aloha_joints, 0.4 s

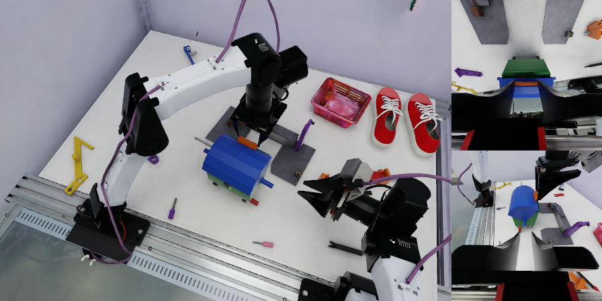R joints -1 41 17 6 -75 -18, 184 -146 172, 25 96 -9, 97 -25 2, 26. L joints -44 124 129 -89 -4 -33, 280 15 169, 12 -4 -99, -21 -98 1, 54. Camera -153 -67 800, 50 17 -85, 33 -94 1
[-0.775, 2.162, 2.251, -1.547, -0.061, -0.568, 0.61, -0.016, 0.723, 0.302, 0.106, -1.308, -0.322, 0.30]

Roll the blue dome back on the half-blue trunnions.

[-0.774, 2.177, 2.212, -1.615, 0.008, -0.557, 0.14, -0.016, 0.723, 0.302, 0.106, -1.308, -0.322, 0.30]
